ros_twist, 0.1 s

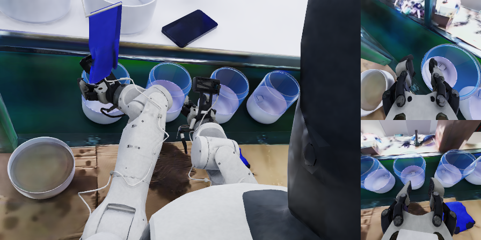R 500 -104 232, 93 -9 -35, -10 -100 0, 44. L 578 207 198, 66 61 -44, 68 -74 -2, 36. Camera 2 205 879, 52 -31 -80, -17 -95 26

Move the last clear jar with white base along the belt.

right_twist: {linear: {x: 0.000, y: 0.000, z: 0.000}, angular: {x: 0.00, y: 0.00, z: 0.00}}
right_gripper: {position: 0.045}
left_twist: {linear: {x: 0.004, y: -0.003, z: 0.111}, angular: {x: 0.11, y: -0.29, z: 0.00}}
left_gripper: {position: 0.045}
